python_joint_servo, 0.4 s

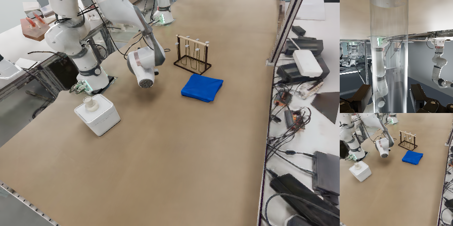R joints 8 27 -6 -141 63 83 11, 243 271 148, -51 86 0, -86 -51 0, 64. Camera 844 -537 645, -35 55 -76, 90 41 -11
arm.servo_j([0.141, 0.464, -0.100, -2.466, 1.105, 1.442, 0.187])
arm.gripper.move(0.064)

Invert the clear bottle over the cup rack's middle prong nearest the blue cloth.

arm.servo_j([0.155, 0.472, -0.081, -2.478, 1.136, 1.465, 0.175])
